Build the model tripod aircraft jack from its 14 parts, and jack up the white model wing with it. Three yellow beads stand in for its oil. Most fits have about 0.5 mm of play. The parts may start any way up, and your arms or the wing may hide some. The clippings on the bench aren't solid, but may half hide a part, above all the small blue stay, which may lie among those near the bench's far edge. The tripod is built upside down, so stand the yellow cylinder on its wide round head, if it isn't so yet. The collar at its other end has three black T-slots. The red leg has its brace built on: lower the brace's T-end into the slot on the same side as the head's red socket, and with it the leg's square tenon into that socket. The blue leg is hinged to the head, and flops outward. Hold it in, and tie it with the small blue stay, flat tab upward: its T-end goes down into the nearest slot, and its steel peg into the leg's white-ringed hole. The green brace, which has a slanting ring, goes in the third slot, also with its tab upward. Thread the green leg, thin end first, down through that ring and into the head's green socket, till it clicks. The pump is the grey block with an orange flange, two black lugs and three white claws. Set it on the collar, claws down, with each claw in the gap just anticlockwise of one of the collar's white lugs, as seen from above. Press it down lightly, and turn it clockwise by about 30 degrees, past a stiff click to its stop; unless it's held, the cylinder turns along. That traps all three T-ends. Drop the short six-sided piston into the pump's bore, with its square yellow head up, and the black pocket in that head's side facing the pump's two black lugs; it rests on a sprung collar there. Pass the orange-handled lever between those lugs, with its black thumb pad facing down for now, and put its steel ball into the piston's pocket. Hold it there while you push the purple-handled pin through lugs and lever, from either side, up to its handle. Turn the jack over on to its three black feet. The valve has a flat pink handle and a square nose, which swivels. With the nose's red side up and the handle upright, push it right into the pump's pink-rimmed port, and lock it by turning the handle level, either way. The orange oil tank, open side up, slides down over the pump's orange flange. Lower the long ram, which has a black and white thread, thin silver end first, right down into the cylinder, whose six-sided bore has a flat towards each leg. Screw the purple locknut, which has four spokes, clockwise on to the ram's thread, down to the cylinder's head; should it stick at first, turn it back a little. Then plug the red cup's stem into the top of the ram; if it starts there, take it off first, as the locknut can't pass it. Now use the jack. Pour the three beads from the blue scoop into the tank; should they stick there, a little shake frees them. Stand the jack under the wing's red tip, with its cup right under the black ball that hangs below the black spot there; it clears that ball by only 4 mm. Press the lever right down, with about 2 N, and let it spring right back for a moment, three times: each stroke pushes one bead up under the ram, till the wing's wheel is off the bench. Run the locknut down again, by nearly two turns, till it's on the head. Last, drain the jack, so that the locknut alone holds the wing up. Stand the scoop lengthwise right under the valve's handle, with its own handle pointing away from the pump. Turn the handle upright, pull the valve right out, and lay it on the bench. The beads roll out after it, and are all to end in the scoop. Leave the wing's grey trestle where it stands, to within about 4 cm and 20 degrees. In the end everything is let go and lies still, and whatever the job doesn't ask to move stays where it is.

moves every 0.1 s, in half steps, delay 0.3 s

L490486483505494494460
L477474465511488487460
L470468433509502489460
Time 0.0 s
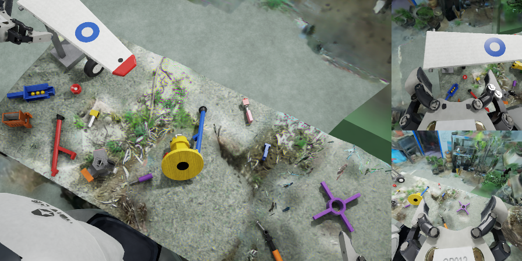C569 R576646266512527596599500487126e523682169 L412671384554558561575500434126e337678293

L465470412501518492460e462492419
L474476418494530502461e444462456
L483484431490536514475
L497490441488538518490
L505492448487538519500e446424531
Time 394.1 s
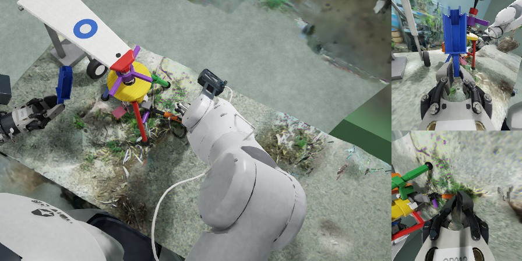C569 R493729349477587544579543456000e519615271 L419708348591495542539472412012e319662276

R469448515
R479472508
R492490503
hold
hold
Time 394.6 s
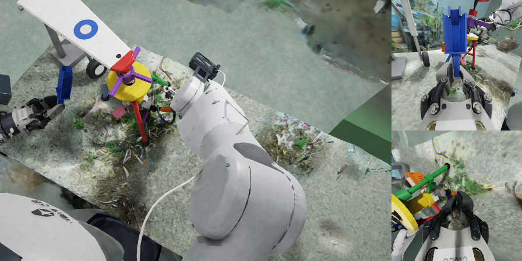C569 R488716353477587544579543456000e517607269 L419708348591495542539472412012e319662276

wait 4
R496484498510492500500
R493468497519484499500
R496456498532474497500
R500450500541466495500
R506454501543466494500
R509456506544466493500
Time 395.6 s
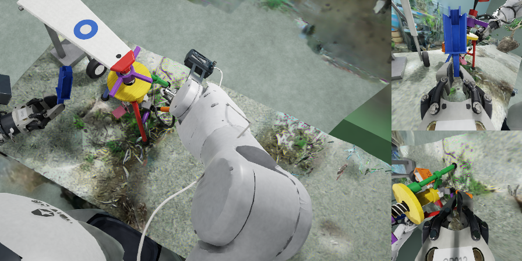C569 R486711353473582551583547468000e517604267 L419708348591495542539472412012e319662276

R509458506544464493500
R510458507543464492500e530508486
R507458510541464493500e531516488
R501458512542464497500
R495460511540462498500
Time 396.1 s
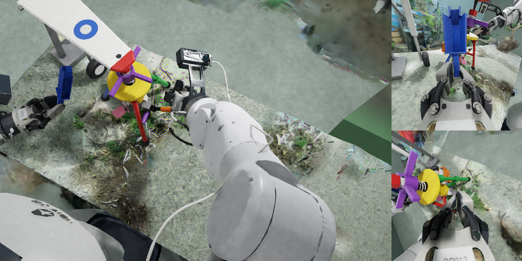C569 R486699354457559568588544517000e522601262 L419708348591495542539472412012e319662276

R493462510538460498500
R489462508538458498500
R485462506537456501500
R483470504534456500500e523560511
R485474503532454497500e514564517
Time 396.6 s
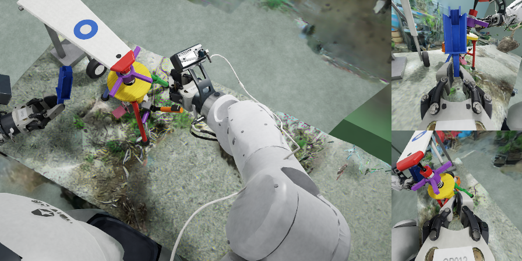C569 R484687356433536565574526562000e528607262 L419708348591495542539472412012e319662276

R491482504525464494500
R496490508518472494500
R495496503508486497500
R499498506
hold
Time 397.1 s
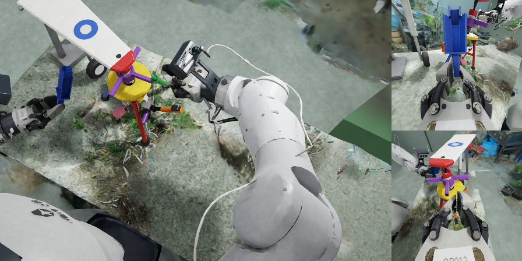C569 R481681355413525542544503590000e530618265 L419708348591495542539472412012e319662276

hold
hold
R475500513
R450502526
R441504524
R451504520
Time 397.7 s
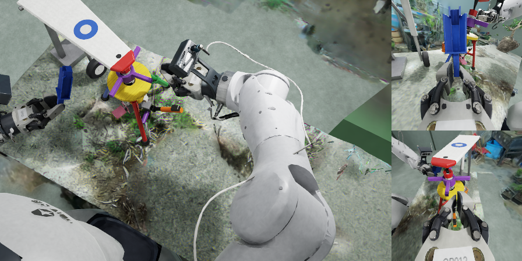C569 R480681356412525540541501591000e529621266 L419708348591495542539472412012e319662276

R475502489501528502500
R492500457503556500500
R485502430496564501500e529398433
R466502428496564501500e512426452
R449506438496556501500
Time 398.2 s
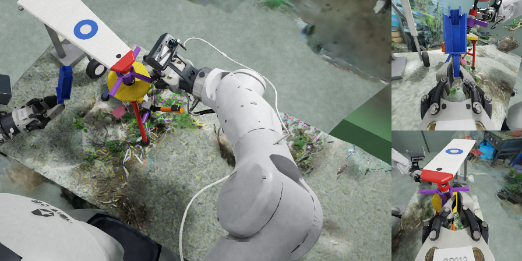C569 R471681360418523552554499584000e526617268 L419708348591495542539472412012e319662276

R443504455497554502500
R436502472498550501500
R433504481500544503500
R439502494500538503500
R447504501498534504500
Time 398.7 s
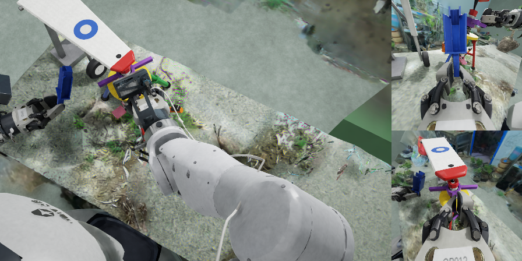C569 R465682350461524589592499540000e528606261 L419708348591495542539472412012e319662276

R463500504501518504500
R478500501e484508512
Re491492501
hold
hold
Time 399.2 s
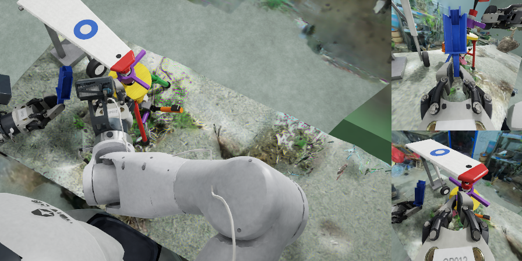C569 R454682349487524596599500513000e521617270 L419708348591495542539472412012e319662276

hold
R504500475
R507500448
R506506437e503480490
R506506442e493472493
R525500465499478498500
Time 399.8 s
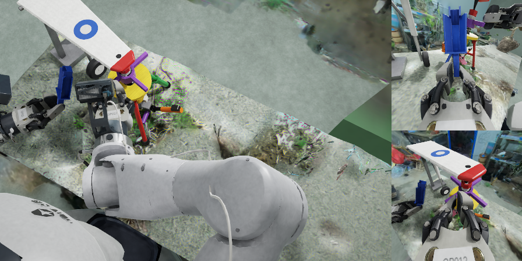C569 R455682346488523597599500513000e521615270 L419708348591495542539472412012e319662276

R546500482499460498500
R577500502499458496500
R579502510499458496500
R580500527499458496500
R577500536499458496500
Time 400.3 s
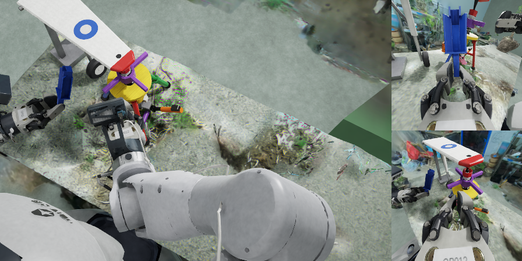C569 R459682337468523592594502533000e525605263 L419708348591495542539472412012e319662276

R569498549502460496500
R558500554503460498500e521540512
R545502556502458499500e517558527
R539502558500456500500
R499498554502476499500
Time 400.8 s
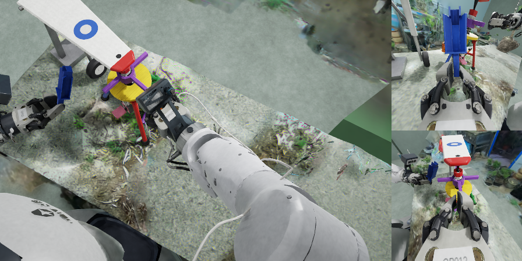C569 R474682343433524570572501569000e529601257 L419708348591495542539472412012e319662276

R464500550
R446500531
R454502525
R469502495500522500500
R477500467500546500500
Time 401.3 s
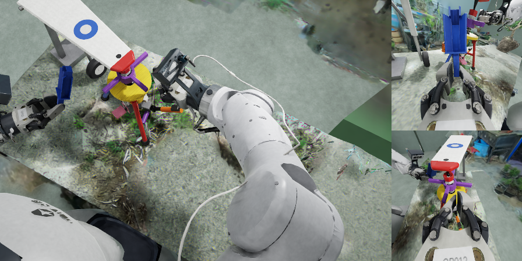C569 R474682355419525553555500583000e528610263 L419708348591495542539472412012e319662276

R467500447497552502500
R457500450497550502500e511476475
R448502458497546502500e507500495
R445500471498546504500
R440502481500542503500
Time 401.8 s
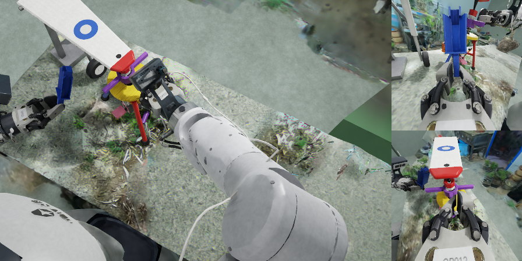C569 R469682353441524577580499561000e526604262 L419708348591495542539472412012e319662276

R439504487500538503500
R447504498500534503500
R452504502498528504500
R471500504500514503500
R483500500e483500510
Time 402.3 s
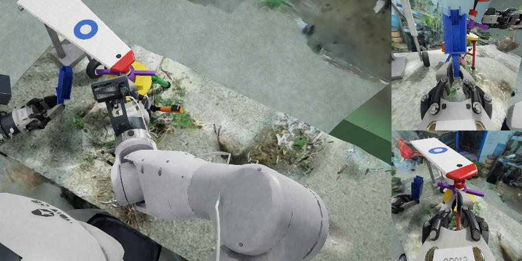C569 R459683349479524595598498522000e523609266 L419708348591495542539472412012e319662276

Re488490504
hold
hold
hold
R504500475
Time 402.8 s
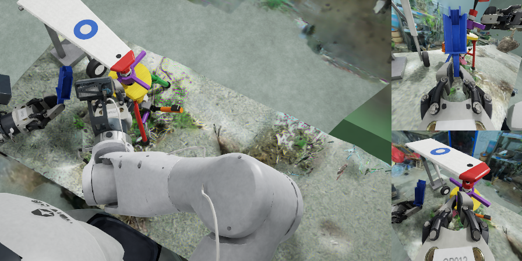C569 R454683349487524596599500513000e519615271 L419708348591495542539472412012e319662276

R507500448
R508504438
R504506440e491474494
R526504464498478501500e500430468
R546498485499456498500
R585502506499454496500
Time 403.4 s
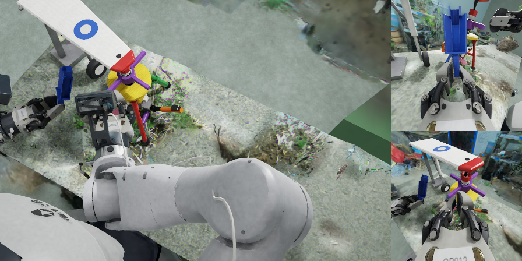C569 R456683340488524596599500513000e522614268 L419708348591495542539472412012e319662276

R587502512499454496500
R586502532501456494500
R578500545502454496500
R571500555500454497500e527534503
R563504558500454497500e523554518
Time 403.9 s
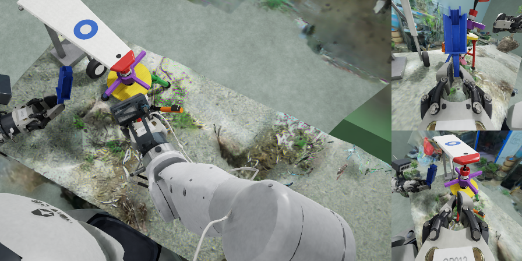C569 R466683338449524583586502552000e526600258 L419708348591495542539472412012e319662276

R547502562502454499500
R535502563502454499500
R494500558502474499500
R460502551
R442502529
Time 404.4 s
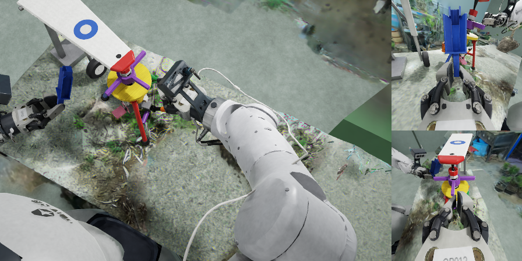C569 R479682349418524552554502584000e529608261 L419708348591495542539472412012e319662276

R450502523
R470500492500526500500
R482500461500552500500
R475502437497556502500
R460502440497554502500e516458464
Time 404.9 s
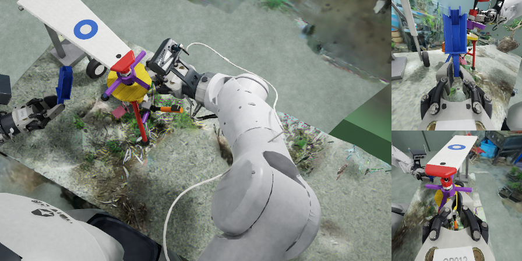C569 R471682359417524550552500585000e524615268 L419708348591495542539472412012e319662276

R446504452497552502500e510488486
R442500463498550504500
R438502475500546503500
R435504485498542501500
R442504494498536504500
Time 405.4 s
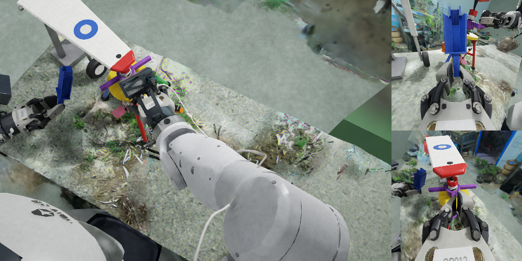C569 R466683351455524586588499547000e526605262 L419708348591495542539472412012e319662276

R447502501499530506500
R470502502500516503500
R480500499e483502510
Re490490503
hold
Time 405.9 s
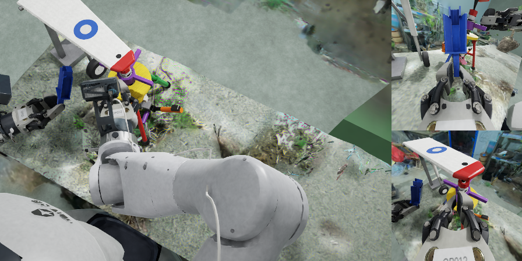C569 R456683349487524596599500514000e520614270 L419708348591495542539472412012e319662276

hold
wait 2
R504500475
R507500448
R508504438e500482493
R506506442e489474495
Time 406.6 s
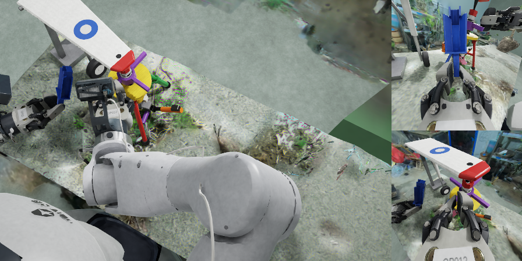C569 R454683348487524596599500513000e518614271 L419708348591495542539472412012e319662276

R525502465499478498500
R547502484499456498500
R581500507499454496500
R586502517499454496500
R585500533501454494500
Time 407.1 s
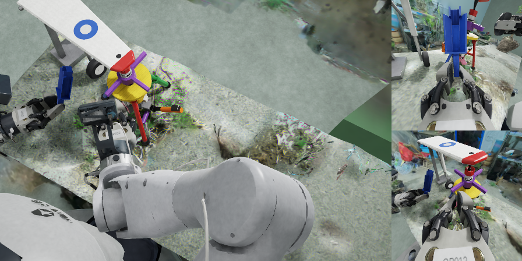C569 R456683337475523594597502525000e521608267 L419708348591495542539472412012e319662276

R582502543501456494500
R571502552500454497500e528534502
R562504556502454499500e527558518
R550502563502454499500
R535502563502452499500
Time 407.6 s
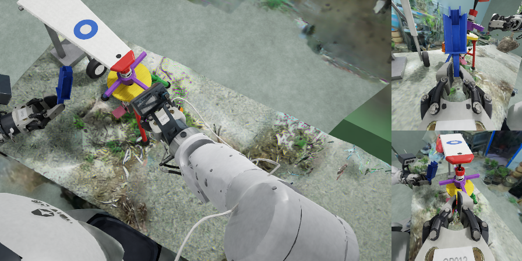C569 R472683342435524572575501566000e526600258 L419708348591495542539472412012e319662276

R493502556502474499500
R459504549
R442502529
R452502522
R470502492500526500500
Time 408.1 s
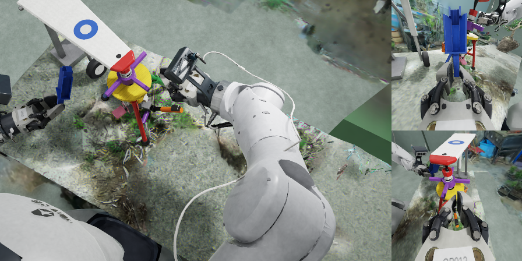C569 R478683355415524547549501587000e527614266 L419708348591495542539472412012e319662276

R482502461500552500500
R473502438496556501500
R460502440497554502500e516458464
R449502453498552501500e511488485
R442502463498550504500
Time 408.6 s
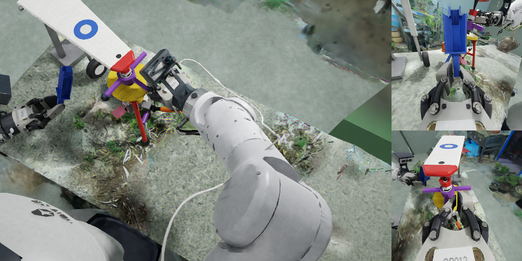C569 R471683356430524567569499572000e524608265 L419708348591495542539472412012e319662276

R437500476498544504500
R435506485498542504500
R443502496500536503500
R446504499498530504500
R468502503500516503500
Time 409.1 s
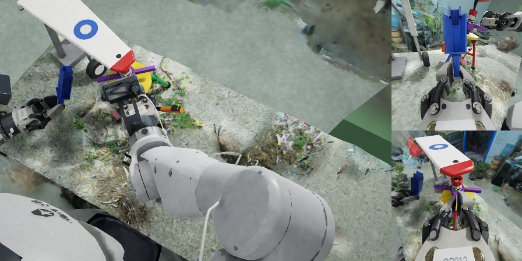C569 R462684349471524593595499530000e523607265 L419708348591495542539472412012e319662276

R480500499e483504510
Re490490503
hold
hold
hold
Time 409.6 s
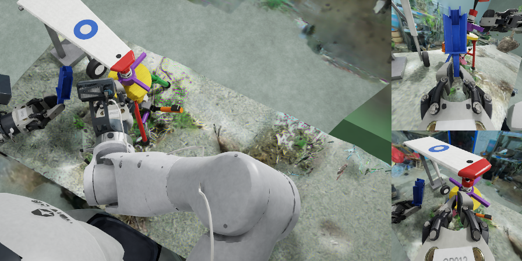C569 R454684349487524596599500513000e518615272 L419708348591495542539472412012e319662276

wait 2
R503502473
R507502448
R508504438e500482493
R507504441e489474495
R526500467499478498500
R548502488499456498500
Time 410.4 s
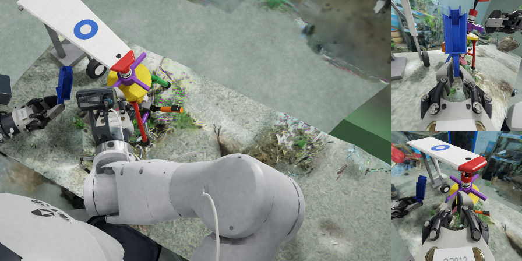C569 R455684343488524596599500513000e520613270 L419708348591495542539472412012e319662276

R582500508501454494500
R587502519501454494500
R585500533500454497500
R583500544500456497500
R571500552502456496500e529532499
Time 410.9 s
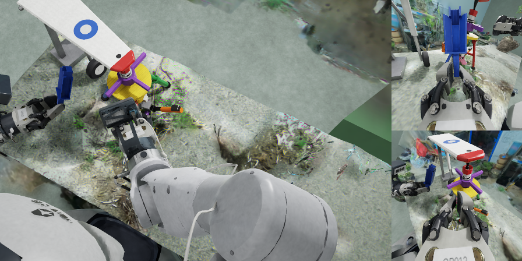C569 R462684337457524587590502544000e523602262 L419708348591495542539472412012e319662276

R563502558502454496500e526556516
R548502561502454499500
R538502564502454499500
R494502558503474498500
R460502551503494498500
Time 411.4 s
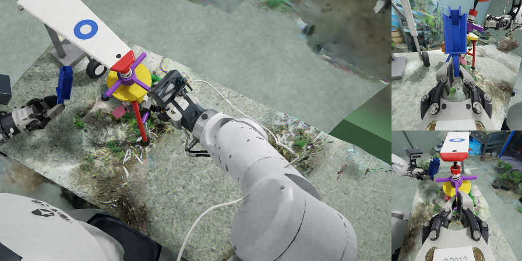C569 R477684347423524559561502579000e528606261 L419708348591495542539472412012e319662276

R443502531
R453500524
R470500492501526502500
R482500461501552502500
R475504437496558501500
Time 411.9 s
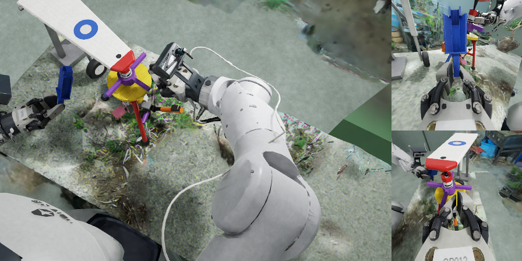C569 R472684358415525546548501588000e524615268 L419708348591495542539472412012e319662276

R462500443497556500500
R448502454498552501500e507486485
R443502464498548501500e506514505
R439502477498546504500
R439502487498542504500
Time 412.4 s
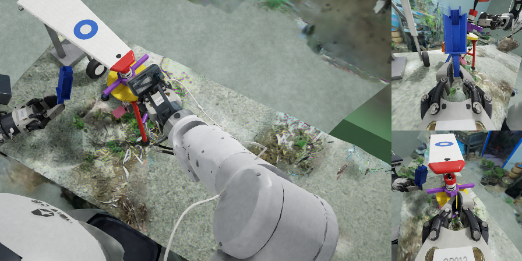C569 R468685352446524581583498556000e523604264 L419708348591495542539472412012e319662276

R443502496498536504500
R451500503501532504500
R468500503501516504500
R481502501e481502511
Re485488503
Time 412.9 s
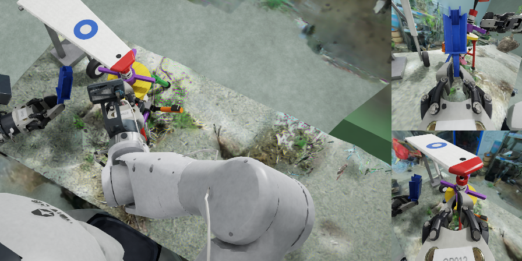C569 R458685349484524596599499517000e521612269 L419708348591495542539472412012e319662276

hold
hold
hold
hold
R504500475
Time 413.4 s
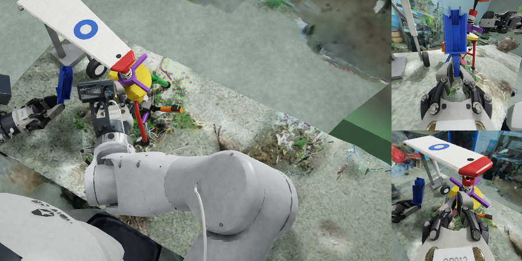C569 R454685349487524596599501513000e517614272 L419708348591495542539472412012e319662276

R507500451
R506504439e497480495
R505504445e486472498
R526500464500478497500
R551502481499456498500
R583504503499454496500
R588502516501454494500
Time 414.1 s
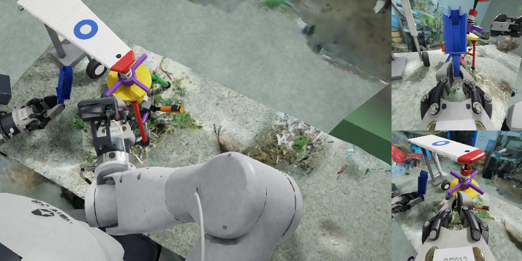C569 R455685339483523596599502517000e518611270 L419708348591495542539472412012e319662276

R586502532501456494500
R583502541501456494500
R569500552500454497500e527532500
R560502560500454497500e526556516
R547502562502454499500
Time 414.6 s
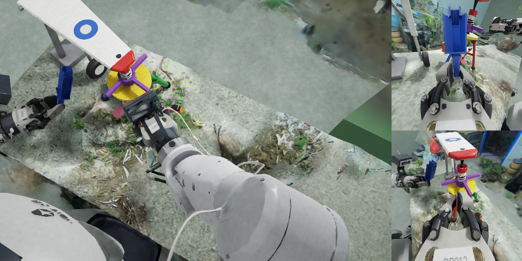C569 R469685340442523578581502559000e524601260 L419708348591495542539472412012e319662276

R535502563502454499500
R493502556502474499500
R459500549503494498500
R442502529
R450500523
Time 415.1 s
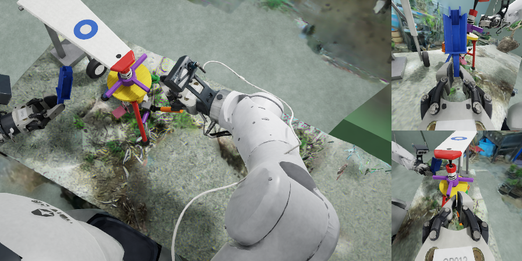C569 R480685353416524548550501587000e527613265 L419708348591495542539472412012e319662276

R470502492501526502500
R481500462501552502500
R473502438496558501500
R461500442496556501500e513454466
R449502453497552502500e508486487
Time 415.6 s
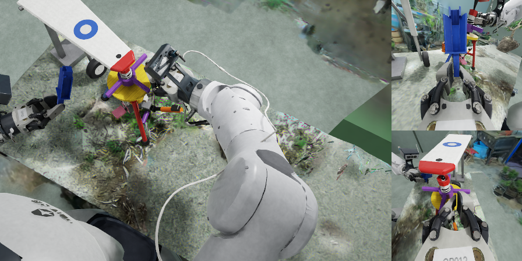C569 R471685358423523559560498580000e522613269 L419708348591495542539472412012e319662276

R442502463498550504500
R437502476498544504500
R435504485498540504500
R444502498500536503500
R448504500500532503500
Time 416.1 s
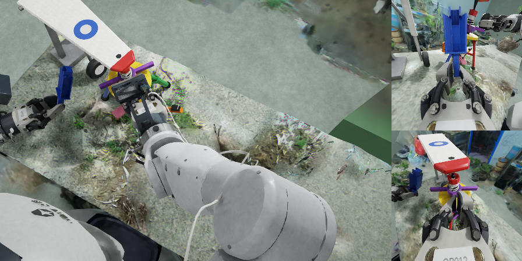C569 R464685350464524590593498538000e523606264 L419708348591495542539472412012e319662276

R467502502500518503500
R480502499e484504509
Re490490503
hold
hold
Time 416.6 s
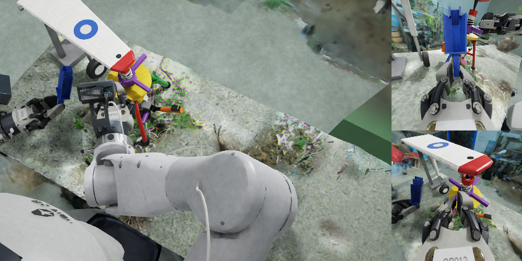C569 R454686349488524596599500512000e517616272 L419708348591495542539472412012e319662276

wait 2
R503500476
R507500451
R506502439e498478494
R505504445e487472495
R525500465500478500500
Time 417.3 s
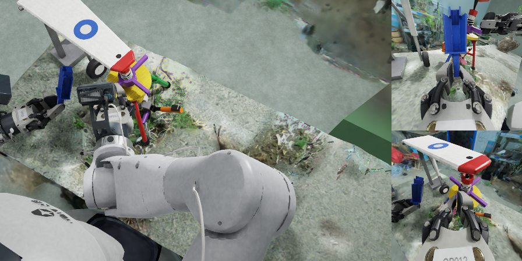C569 R455686347489523597599499512000e517614272 L419708348591495542539472412012e319662276

R546502482500458500500
R578504499499456496500
R580504509498458494500
R579502528499460496500
R574500538502458496500
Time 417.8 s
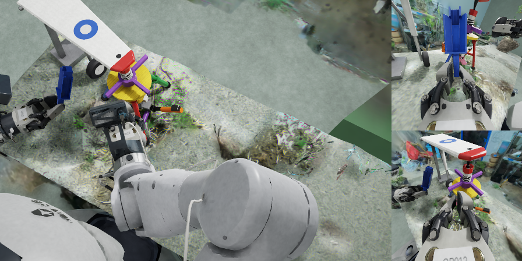C569 R459686337468523592594502533000e520605266 L419708348591495542539472412012e319662276

R567500546502458496500
R560502550500458497500e526540506
R547502552500458497500e524558517
R541502554502458499500
R500500552502476499500
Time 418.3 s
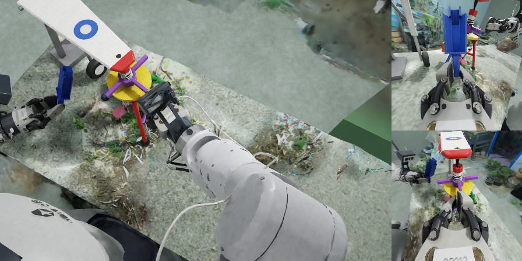C569 R473686343433524570572501569000e524602261 L419708348591495542539472412012e319662276

R466502549
R444502532
R454502525
R469502495500522500500
R478502466501546502500
